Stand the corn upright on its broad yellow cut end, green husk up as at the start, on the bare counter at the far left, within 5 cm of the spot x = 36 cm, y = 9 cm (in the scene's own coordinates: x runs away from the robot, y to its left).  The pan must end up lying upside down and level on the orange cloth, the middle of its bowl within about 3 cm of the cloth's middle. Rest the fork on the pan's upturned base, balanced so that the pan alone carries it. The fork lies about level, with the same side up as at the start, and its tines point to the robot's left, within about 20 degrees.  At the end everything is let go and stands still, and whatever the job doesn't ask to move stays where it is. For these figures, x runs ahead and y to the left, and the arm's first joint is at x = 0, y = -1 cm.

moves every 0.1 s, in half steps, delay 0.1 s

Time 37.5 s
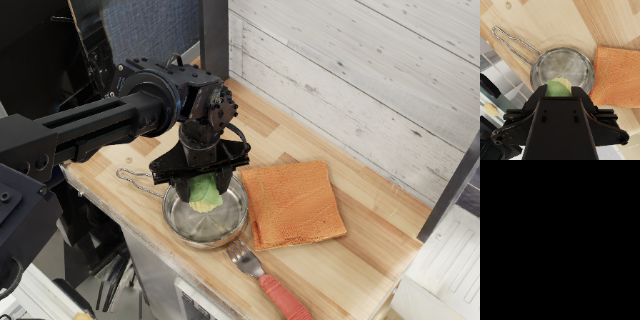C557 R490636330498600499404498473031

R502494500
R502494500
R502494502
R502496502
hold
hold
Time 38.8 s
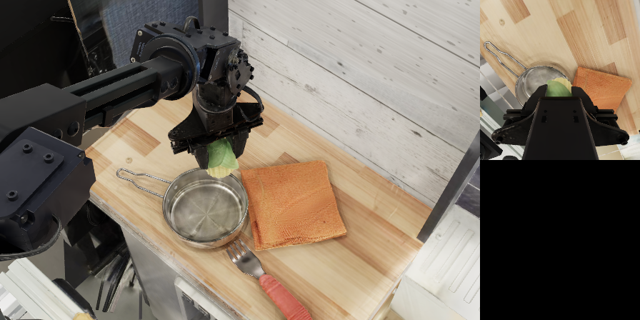C557 R494634341500600501408500460031

R518508558498468500490
R516508550498476500490
R513524544496478501490
R514532546498478500490
R511536543498480502490
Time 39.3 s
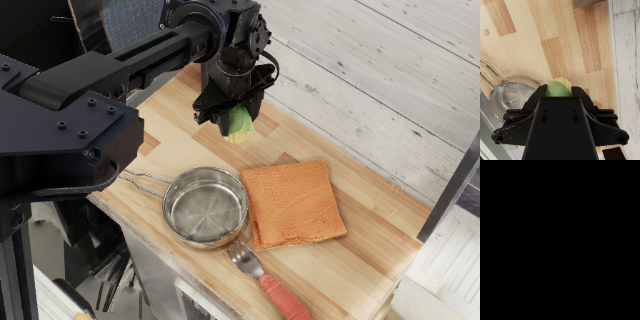C557 R500636354500600501420501440031

R504524522496488503490
R497526507
R496532503
R496534503
R496530503
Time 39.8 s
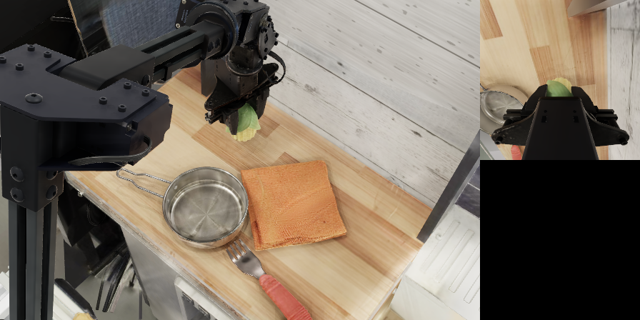C557 R501642357499600499423499437031

R496524501
R496522503
R496518501
R494520499
R496522499
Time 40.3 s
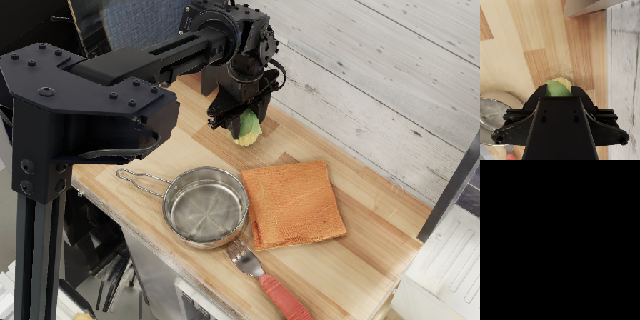C557 R501644358500600500423500436031

R496520499
R494514501500498500520
R496508501500498500520
R494508501500498502516
R494508501
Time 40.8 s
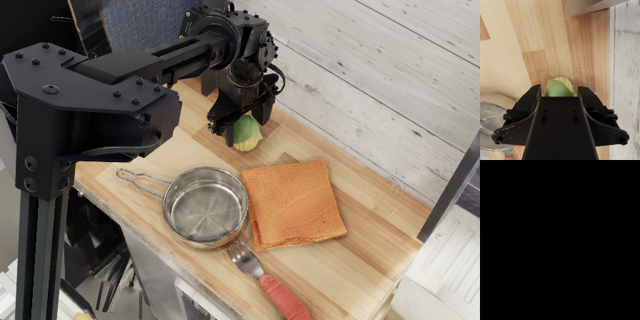C557 R501646358500600500423500436048

R496508501
R498506498
R498504500
hold
hold
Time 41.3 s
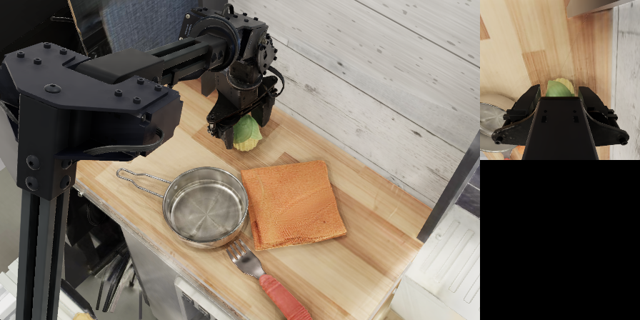C557 R501647357500600499424499435049

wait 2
R500472500
R500446500
R484434491494494493500
R471426486493488485500
R453454479487480478485
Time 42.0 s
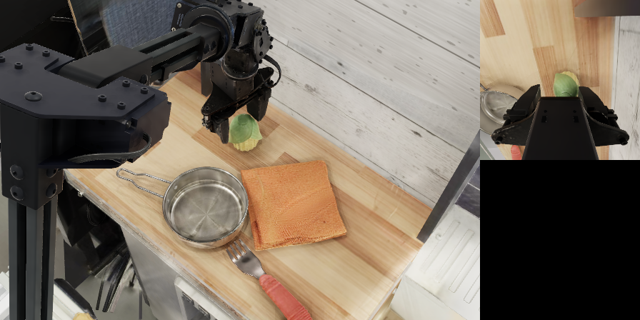C557 R499640356502600496425499433049

R442482475485476475485
R434500468481476475492
R436502468481476475500
R439496470480474473500
R439498470480476473500
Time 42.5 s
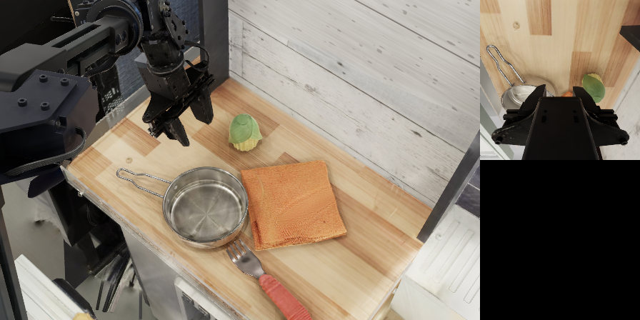C557 R485637350526596485440504420035

R460498484489484484500
R466496484489486488500
R471496479489488484500
R469498480489488484500
R475496487491490487500
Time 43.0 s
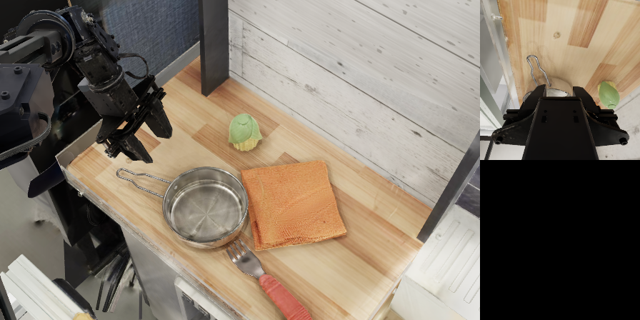C557 R474637344543588480454502411035

R481496488494492489500
R485498489494494491500
R485498489492494491500
R488498490494496491500
R490498490494496491500
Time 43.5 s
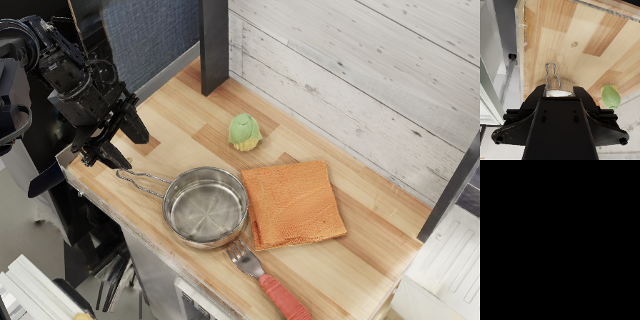C557 R470637342550584479460501408035

R490498490494496491500
R490496492494496493500
R496498493497498495500
R501498494
R504498497
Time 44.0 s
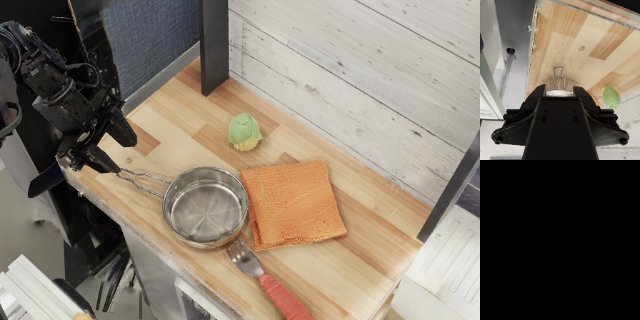C557 R468637341553582479463500407035

R504498497
R504496497
R504496497
hold
hold
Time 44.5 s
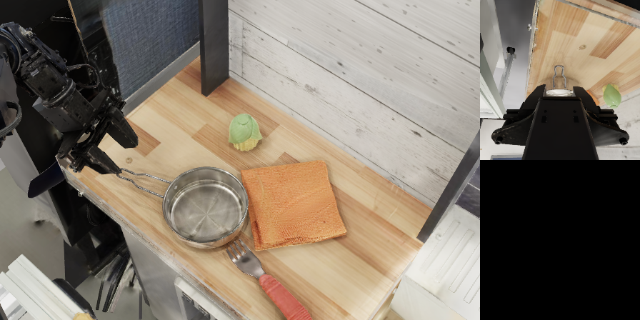C557 R468637341554582479462500407035

hold
hold
hold
R500506502497500495500
R500512502496500491500
R498526502492500483500
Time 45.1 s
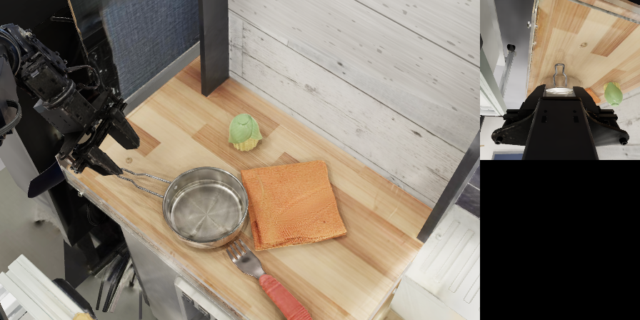C557 R468637340556580477462500408035

R499534504489500476500
R497540505487498476500
R496538509489498478500
R497528507491500484487
R497520505494500489487
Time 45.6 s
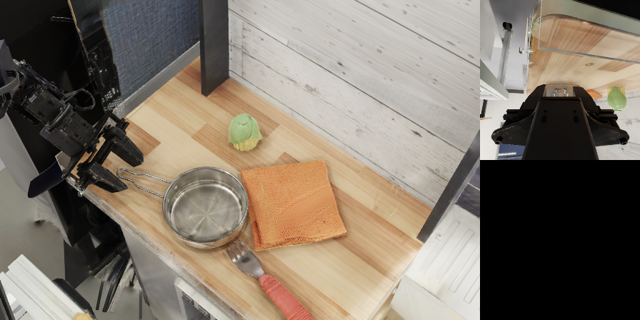C557 R469645340570564470461499408032

R499510504499500494472
R499504504500498500478
R499500504500500502486
R499500504500500500486
R497500505502500500486
R500482502499500494490
R504462499493498487490
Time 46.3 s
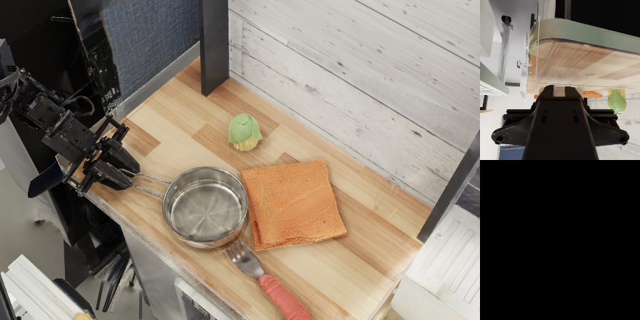C557 R469646340573559467461498408016

R512444500491498475490
R518438500490496469490
R525440501490496469490
R529446500490496471490
R531452500490496469490
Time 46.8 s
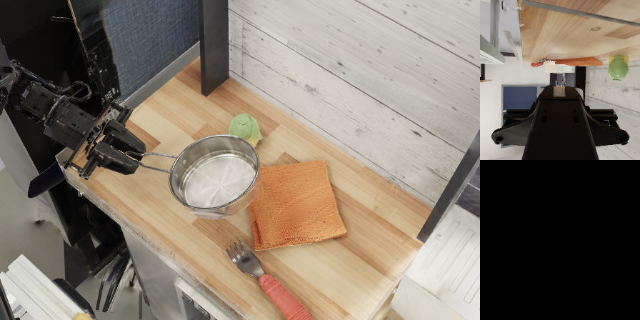C557 R474633339587535466464498407016

R535452499490496469490
R536452497490498469490
R538452496489500467490
R534458495488500472490
R529464494489500476490
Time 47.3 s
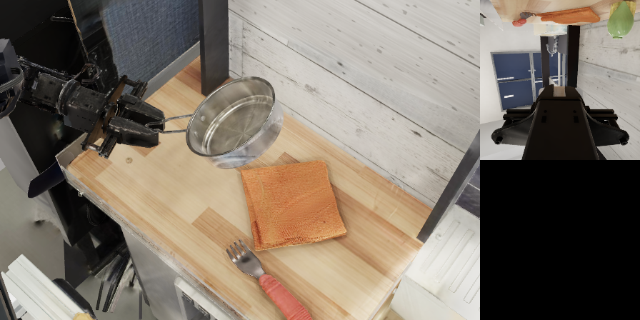C557 R480623341594509468468500405016

R519480494493500487490
R509492496
R505496497
R504496497
R504496497
R504496497
R504496499
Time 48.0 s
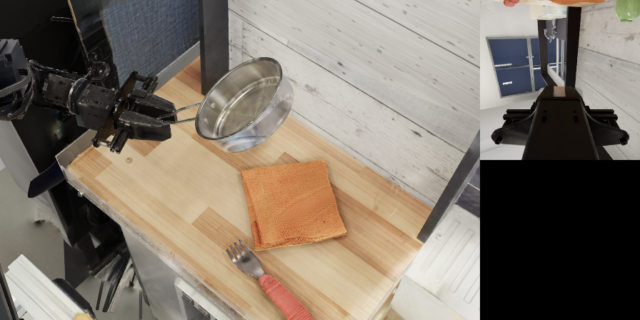C557 R483619340595500469469499405016

hold
hold
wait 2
R500500500546500485490
R500500500590500469490
R500500500601500465490
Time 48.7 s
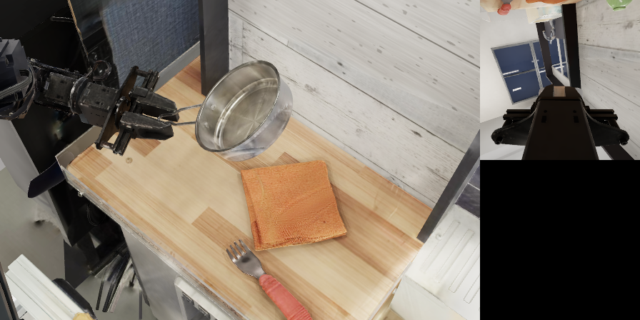C557 R483619340595500468469524408016

R500502498601500465490
R500502500599500466490
R500502500599500466490
R500502500599500466490
R500502500599500466490
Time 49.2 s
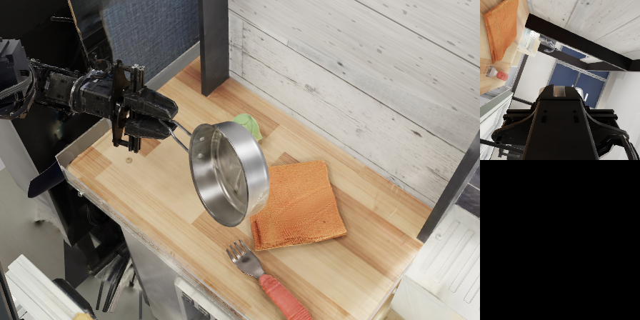C557 R484619340595500468491596473016

R500502502599500466490
R500502502601500465490
R500502502601500465490
R500502502599500466490
R498502502599500466490
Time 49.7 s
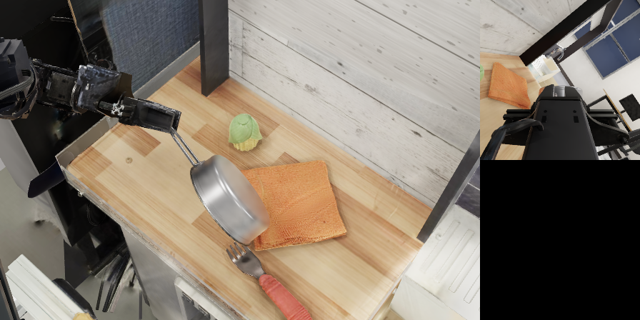C557 R484619339595500468522574564016

R498502502599500466490
R515506503563498479490
R533510501527496492490
R555518501524494495490
R567524501527494494490
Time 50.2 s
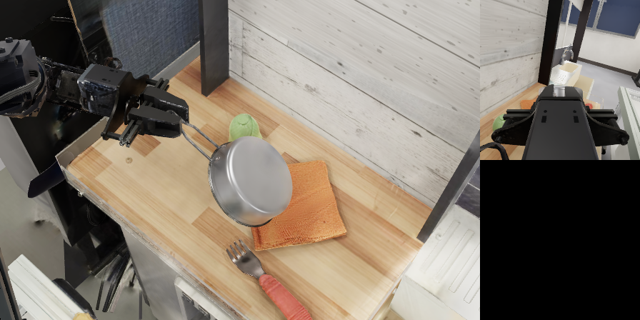C557 R489619341595500470530514594015

R551518500518496496490
R535532499512498500490
R527550501514496499490
R507560503508496509490
R489560504504500518490
